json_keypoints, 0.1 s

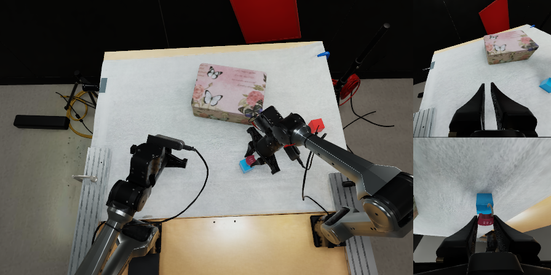R 211 -59 75, -18 43 -89, -91 -41 -1, 30. L 241 198 170, 76 -22 -62, -30 -95 -3, 11. Camera -44 78 950, 36 0 -93, -3 -100 -2
{"right": {"points": [233.2, -110.5, 181.1, 233.9, -49.0, 75.1, 188.4, -69.8, 74.6]}, "left": {"points": [149.9, 223.9, 243.7, 236.0, 183.1, 169.3, 245.2, 212.3, 170.1]}}

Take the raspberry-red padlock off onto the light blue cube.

{"right": {"points": [234.7, -110.1, 180.0, 220.6, -54.2, 74.3, 202.4, -62.5, 74.2]}, "left": {"points": [149.9, 224.8, 252.5, 239.2, 184.3, 181.8, 247.7, 212.5, 182.5]}}
